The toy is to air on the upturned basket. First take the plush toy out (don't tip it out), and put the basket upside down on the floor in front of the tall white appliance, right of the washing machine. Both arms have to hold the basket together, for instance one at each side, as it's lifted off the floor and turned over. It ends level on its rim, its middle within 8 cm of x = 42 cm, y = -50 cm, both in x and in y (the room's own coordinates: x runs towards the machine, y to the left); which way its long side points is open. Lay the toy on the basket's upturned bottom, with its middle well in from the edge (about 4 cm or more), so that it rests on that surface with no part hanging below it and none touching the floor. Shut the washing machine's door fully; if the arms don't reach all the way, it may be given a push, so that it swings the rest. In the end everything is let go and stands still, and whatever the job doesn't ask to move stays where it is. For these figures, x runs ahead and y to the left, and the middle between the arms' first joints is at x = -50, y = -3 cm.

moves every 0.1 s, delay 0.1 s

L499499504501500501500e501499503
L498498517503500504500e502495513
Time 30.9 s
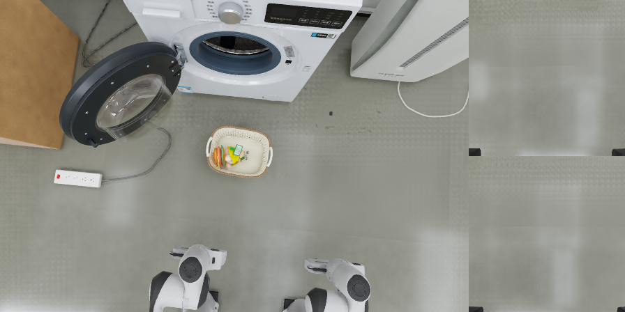C583 R587786181500600500600500492079e575702066 L462788191500600498599500489077e451701079

L496495536506500508500e505489528
L495495558510501512500e509483548
L497497581512502515500e512479571
L503501600514503516500e515478591
L511509614515505515500e516482608
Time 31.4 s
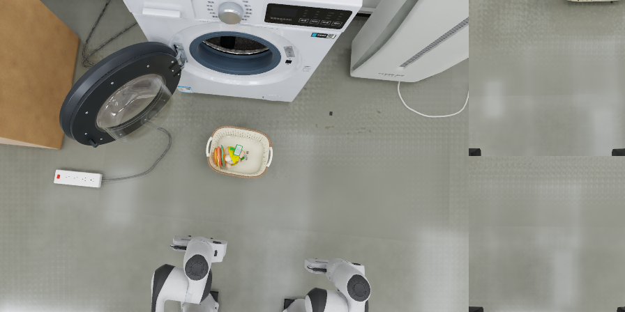C583 R587786181500600500600500492079e575702066 L462784209488598515598514488077e452699091

L522518622516508513500e517489619
L533528624516511509500e516500624
L543537619516513505500e514512623
L550544610515514501500e511522617
L553548596513515498500e509530606
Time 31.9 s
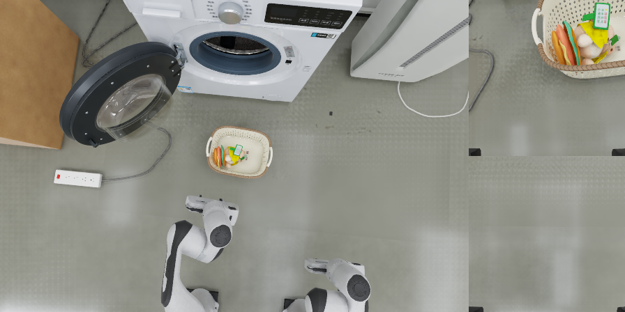C583 R587786181500600500600500492079e575702066 L474790250482590540593528479077e457697126

L553549581511514495500e506535593
L547545565509513494500e504536578
L537537549508510494500e502532560
L525526534506507495500e500524541
L513514521504503497500e499515524
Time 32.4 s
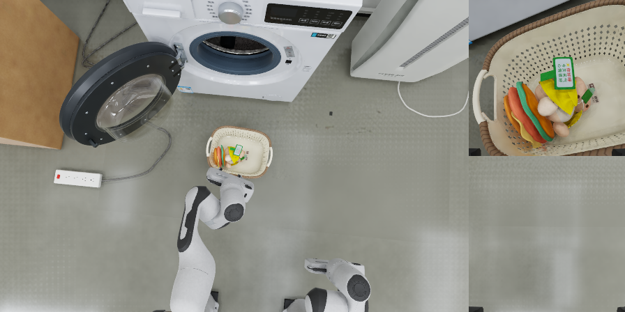C583 R587786181500600500600500492079e575702066 L491806272495586552591525466077e459706152

L504505512
L500500506
L499499504
L498500502
L498501502
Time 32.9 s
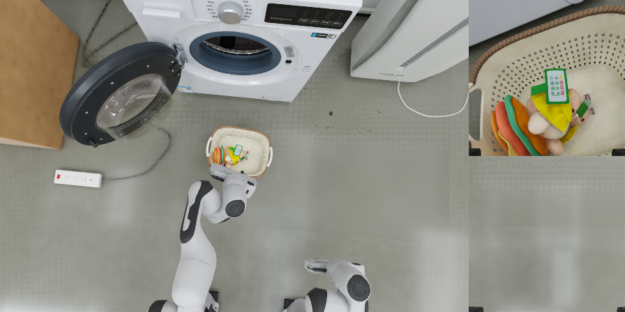C583 R587786181500600500600500492079e575702066 L493807275497585553591525466077e459709157

L498501501
L499502501
L500502501
L501502501
L501502501
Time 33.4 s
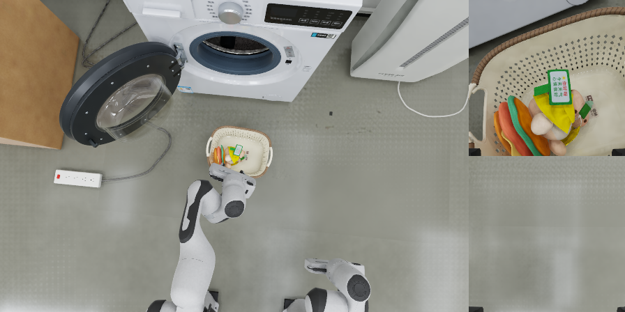C583 R587786181500600500600500492079e575702066 L492807275497584554591525466077e459709157

L501502501
hold
hold
hold
hold
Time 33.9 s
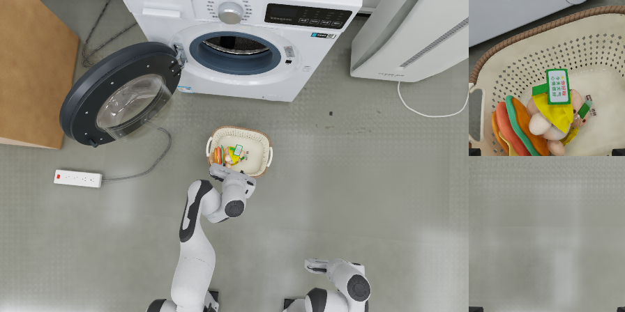C583 R587786181500600500600500492079e575702066 L492808275497584553591525466077e459710158

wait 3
L502507508
L504515516500499500500
L506523524500498500500
L508528530499497500500
L509531532499497501500
L509530533500497501500
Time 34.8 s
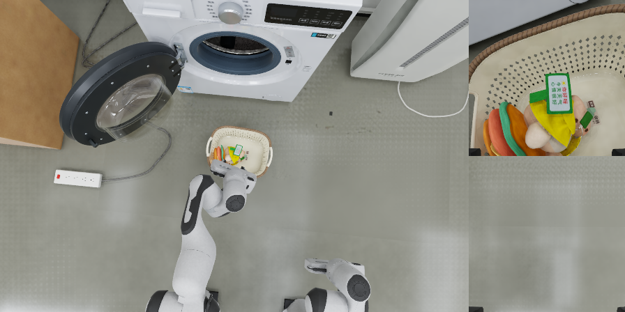C583 R587786181500600500600500492079e575702066 L494814282497585553592523467077e459715164

L509529533500496502500
L508527533500496502500
L507527532500497503500
L505527530500497503500
L502528528500498502500
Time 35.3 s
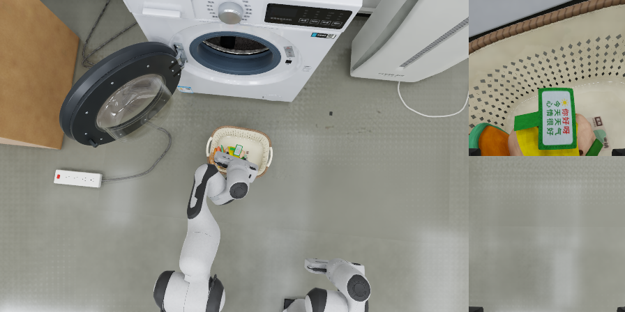C583 R587786181500600500600500492079e575702066 L496825292496585553593523470077e461726175

L501529525
L500525522
L500522519
L501513514501500503494
L502505509501500503494
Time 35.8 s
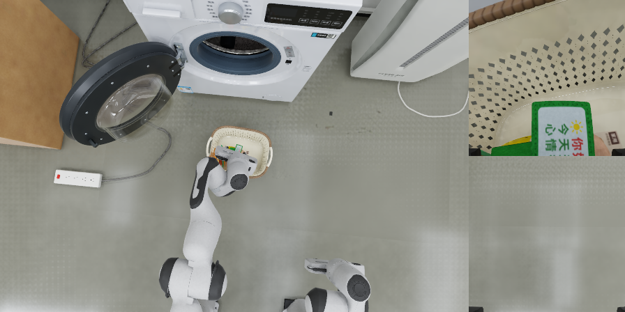C583 R587786181500600500600500492079e575702066 L495835299496585552593522472074e462735181

L502500505501500503487
L502498502500500503487
L501496501500500502487
L501497500500500502487
L500498500500500502487
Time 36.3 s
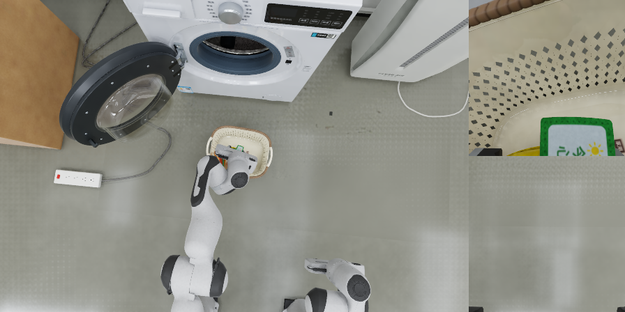C583 R587786181500600500600500492079e575702066 L496836300495585553593523471048e463738182

L500498500500500502487
L500498499500500501487
L500498500499499501494
L499498499499499500487
L499498499500499500494
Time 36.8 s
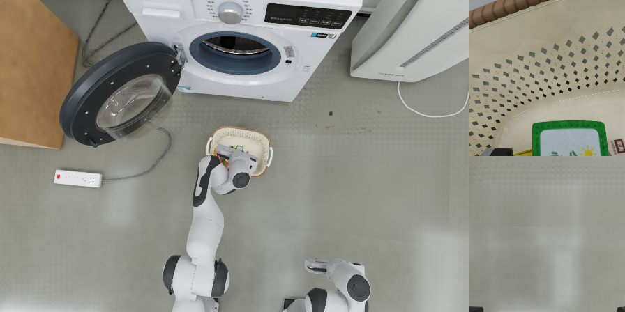C583 R587786181500600500600500492079e575702066 L496836300493584553592526471040e464738182

L500498499500500499494
L501486498500500499494
L503474498500500499504
L507454496
L510440493
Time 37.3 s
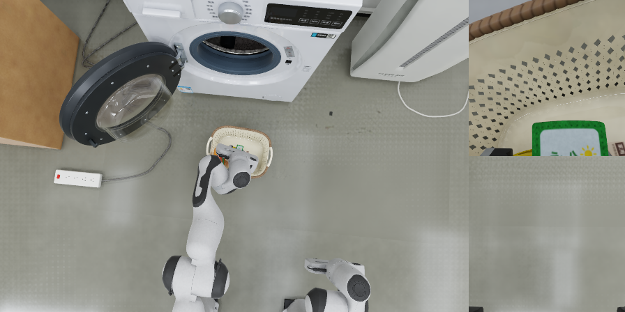C583 R587786181500600500600500492079e575702066 L497831301493584554593526472040e464735180

L515430489
L517427485
L521431481497502500500
L525436479497502500500
L532442479497502500500
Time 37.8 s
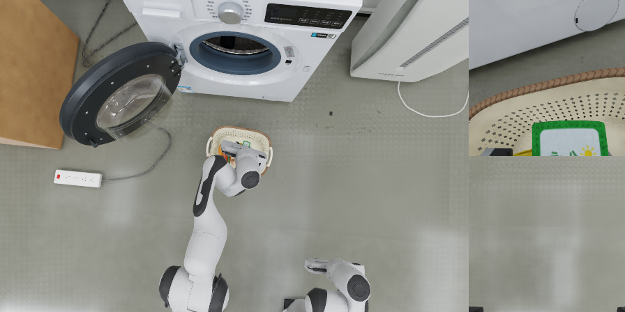C583 R587786181500600500600500492079e575702066 L505804301492583555593526474040e465725173

L537446480497502499500
L541448481497502500500
L545448484497502500500
L532463490
L518479495
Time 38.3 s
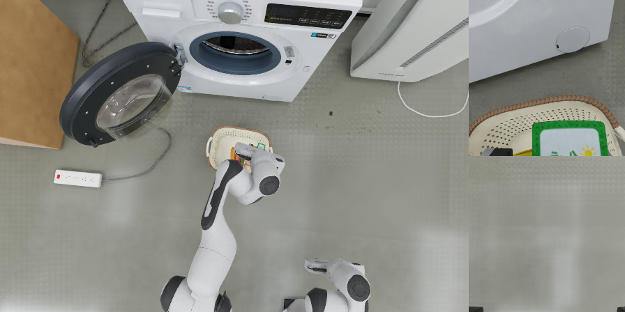C583 R587786181500600500600500492079e575702066 L520784295492584554593526473040e468719167

L505494499
L497503500
L496504500
L497503501
L499503500
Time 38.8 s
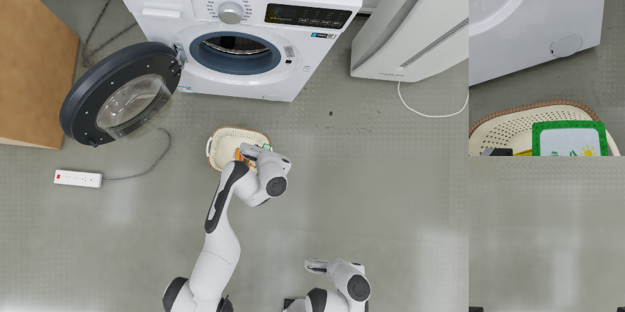C583 R587786181500600500600500492079e575702066 L521782294493585553593525472040e469718166

L501503499
L503502499
L503501499
L502500499
hold
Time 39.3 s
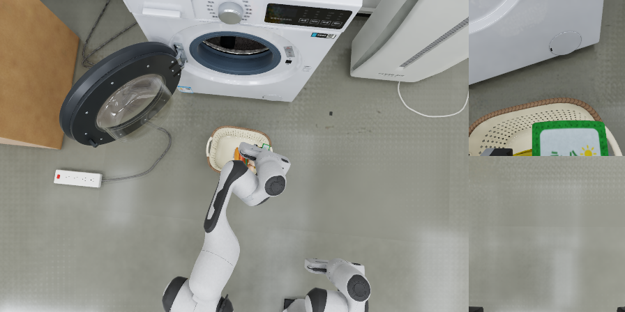C583 R587786181500600500600500492079e575702066 L522783294493585552592525471040e469718166

hold
hold
hold
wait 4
L516501500501503500500
L530502499502506499500
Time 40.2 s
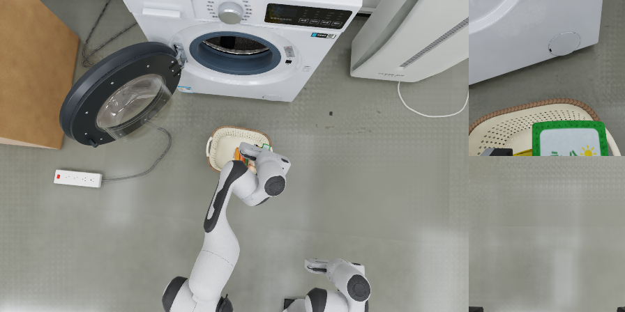C583 R587786181500600500600500492079e575702066 L522783294494585553592525471040e469719167

L544504500502508499500
L538504501502507500500
L541505504502507501500
L543504508503508501500
L548503510503509501500
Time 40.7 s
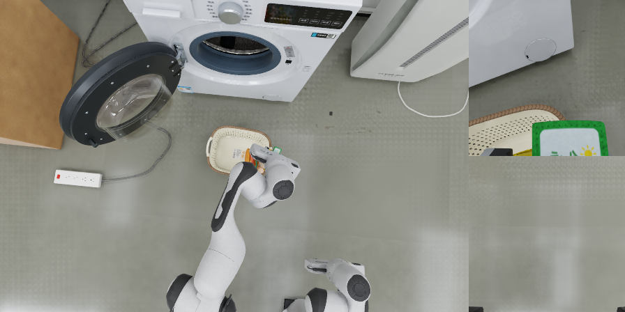C583 R587786181500600500600500492079e575702066 L536784292501585553590522462040e472721168

L539503511503507501500
L541503511504507501500
L543504511504507502500
L548503510504508502500
L540502510504506502500
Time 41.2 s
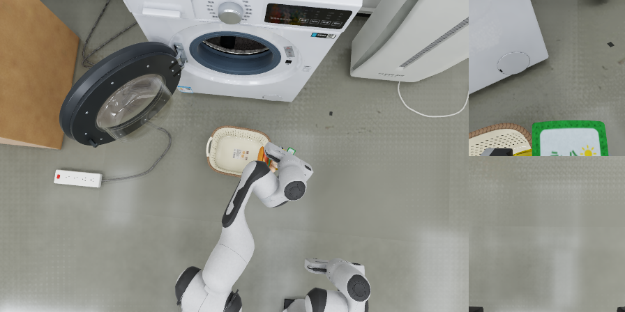C583 R587786181500600500600500492079e575702066 L551786292508584554586521453040e477726171

L538503510504506502500
L536503510504506503500
L536504510504506503500
L538505510504506503500
L536509509504505503500
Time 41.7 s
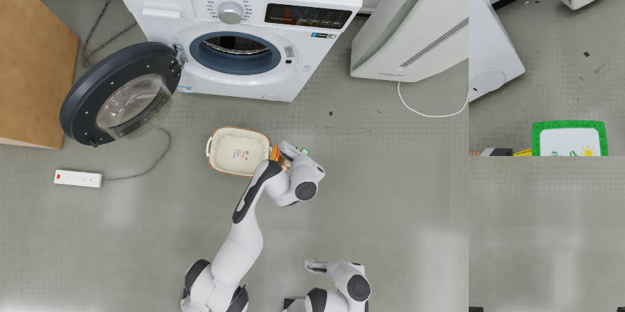C583 R587786181500600500600500492079e575702066 L564787292515583554582521446040e482733174

L533512509504505503500
L528517509504504503500
L524520509504503504500
L519524509504502504500
L515527508504502503500
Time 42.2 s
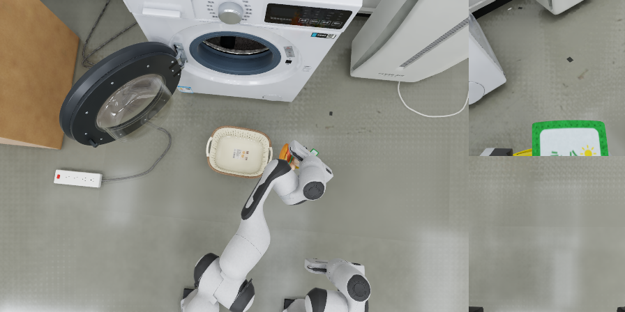C583 R587786181500600500600500492079e575702066 L574793292518582554578521441040e487742177

L511532508504501503500
L508535508504500503500
L505537508505500503500
L505537507505499503500
L505537507505499502500
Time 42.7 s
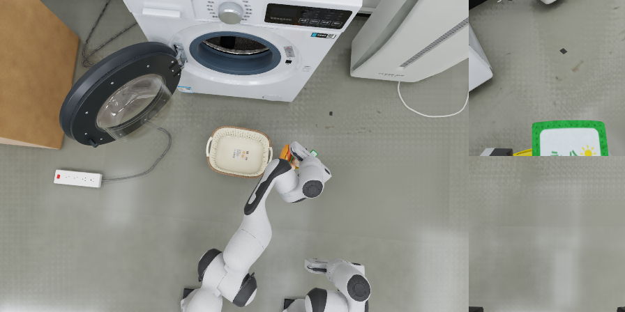C583 R587786181500600500600500492079e575702066 L576807293519583553577521439040e490749179

L505537506505498502500
L505537506505498502500
L506537506505497502500
L506537506505498502500
L506538506505498502500
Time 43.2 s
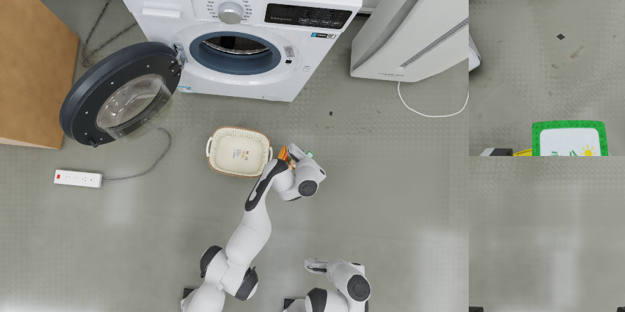C583 R587786181500600500600500492079e575702066 L576821293519583552577521439040e491756181

L506538506505498502500
L506538506505498502500
L506530506505498502500
L506522506505498502500
L506513506506498502500
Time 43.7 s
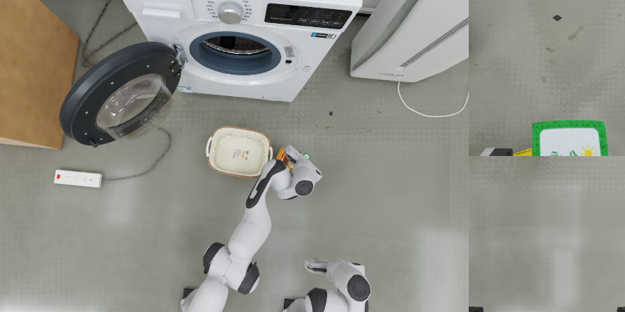C583 R587786181500600500600500492079e575702066 L576835293519583552577521439040e492763182

L506507506506498502500
L505503505506498502500
L505504504505498502500
L504503504505498502539
L504502503505498502539
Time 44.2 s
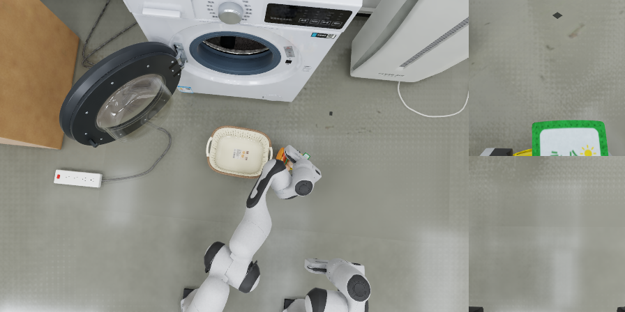C583 R587786181500600500600500492079e576702066 L576836293519583553577521440049e493766182

R494505504499494506500 L504500502505498502529
R487510508499489512500 L504499501504499502507
R481514513498484517500 L500487492504498502500
R478519516497482520500 L496475484504497502500
R484516515497487515500 L495477484503496503500
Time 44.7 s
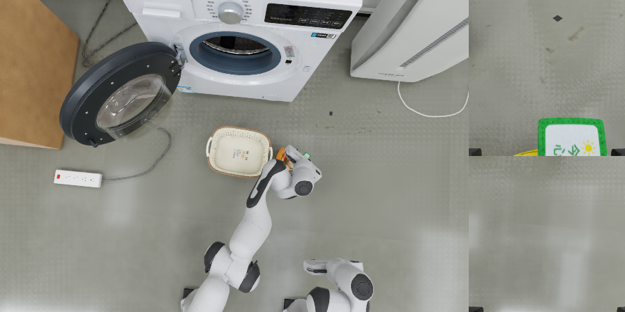C583 R583788182488599499599512505079e578701068 L577834293520581554578520440077e493763181

R484517518496487515500 L488469479501493503500
R483516519496485516500 L482465476500490502500
R479517520496483519500 L475462474498485500500
R479519521496481520500 L470460473497481499500
R478520521495481521500 L465460474496477498500
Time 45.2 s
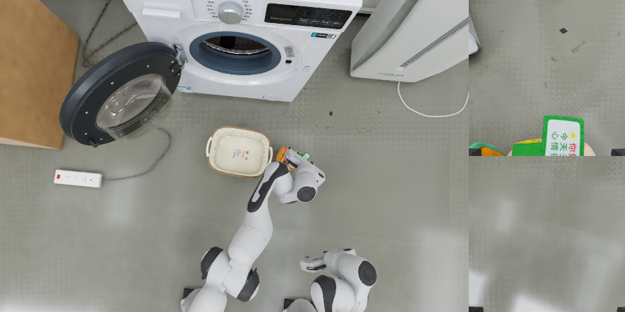C583 R576793186469595493592532524079e584698080 L575822288518582555585516449077e491749178

R479520520495480521500 L462461474494474498500
R479519521496481520500 L461465475493473497500
R479519522497481520500 L461469476493473496500
R480520523499482520500 L460475478493473495494
R480521524500483520500 L459480479492472495494
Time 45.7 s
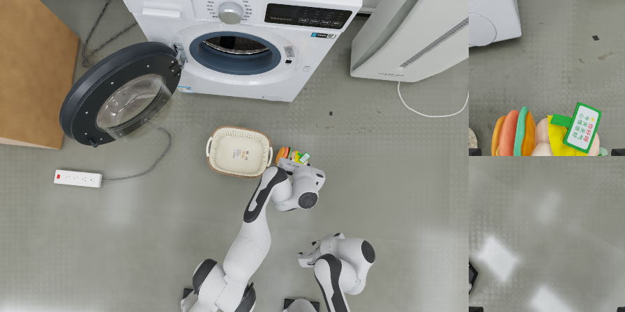C583 R568799192448584481572554543079e585695097 L564809282508584553597506476075e486733172

R481522525503485520500 L458487481492472494487
R481523526504486521500 L457491483493472494487
R482523527507488521500 L457496484493472494487
R482524528509489521500 L456499485493472494489
R483524529511490522500 L456501486493472494490
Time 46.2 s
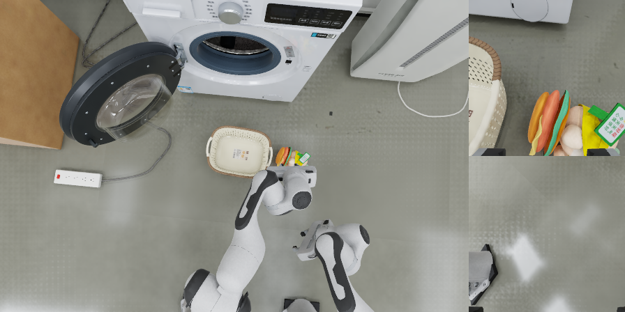C583 R561806199432569477547566558079e582697116 L551806278501589546600494508048e482725168

R483525529512491522500 L457501486493472494494
R483525529512492522500 L457501486493472494510
R484526530513492522500 L458500486493472494500
R486526530514493522500 L458500486493473494500
R487527531514494522500 L458499486493473494500
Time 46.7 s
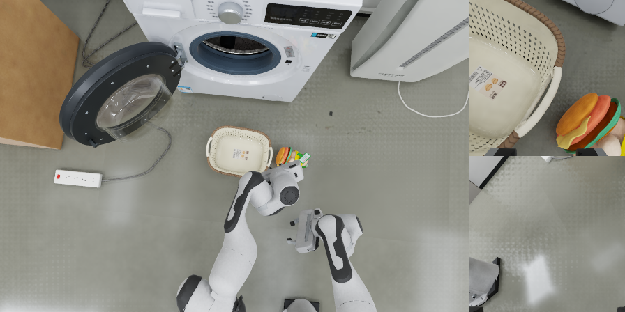C583 R554813207417552480522564574079e578702133 L537808276497592538591486540037e477720165

R488528531515495521500 L458499486493472494500
R487529530516496521500 L458499486493472494500
R488531530518498520500 L459499485493472494500
R489531530519499519500 L460499485493473494500
R491533530520501517500 L460499485493473494500
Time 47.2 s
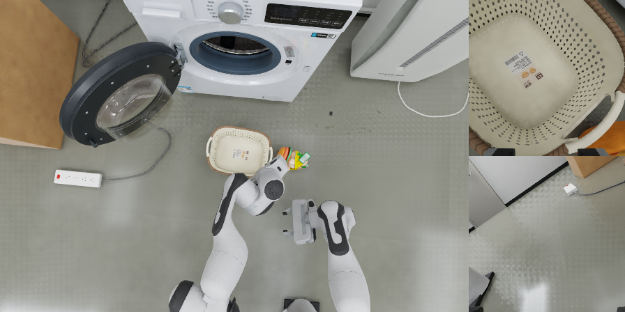C583 R549822216407534486505549587079e577712149 L523810274497596529571482568037e473717164

R492533530520503517500 L460499486493473494500
R493533530521505516500 L460499486493472494500
R494534529522506516500 L461499486493472494500
R497525522516504512500 L472498487495480496500
R497524520515504511500 L475498487495482497500
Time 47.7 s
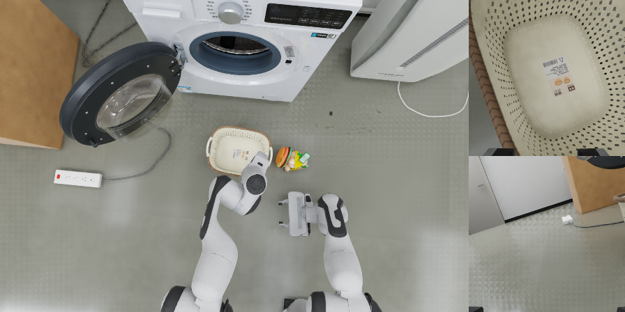C583 R546832225402519498503526597079e578723161 L510812272499598521545482587037e469714162

R497521520514504510500 L478497487495483497500
R497519520514504510500 L478497488495483497500
R497515516510503508500 L483496489496487498500
R498514514509503508500 L484496490496488499500
R498513513508503507500 L487496490496489499500
